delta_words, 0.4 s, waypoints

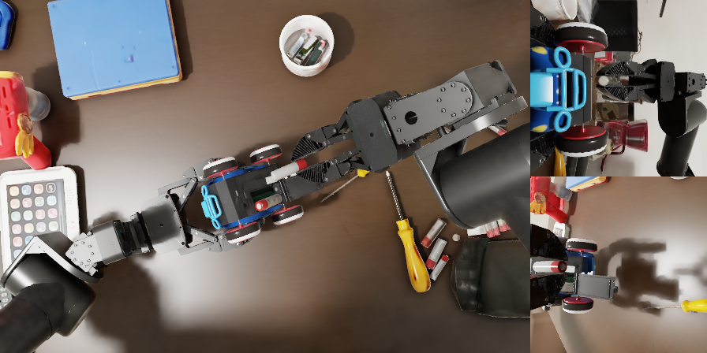R 0 702 30, -68 68 -26, 38 3 -92, 13. L -77 746 -12, 94 3 33, 33 0 -94, 76. Camera 857, -8 100 2, 100 8 0

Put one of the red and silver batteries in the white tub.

R right 1 up 11 away 81 tipaway 18 ccw 14 tipright 21 close 13 L right 0 tipaway 0 close 41
